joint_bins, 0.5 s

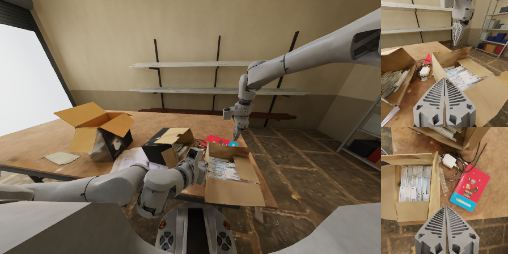R joints 46 -37 -139 -94 52 -43 54, 323 -247 197, 14 -3 -99, 98 -14 14, 0. L joints 56 58 64 -157 -77 31 63, 160 -51 152, 73 -48 -50, -56 -83 -2, 0. Base. Camera -243 24 566, 89 1 -45, 1 -100 0

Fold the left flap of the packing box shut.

120 128 129 128 129 128 120 1 189 72 76 143 141 189 128 0 128 128 128
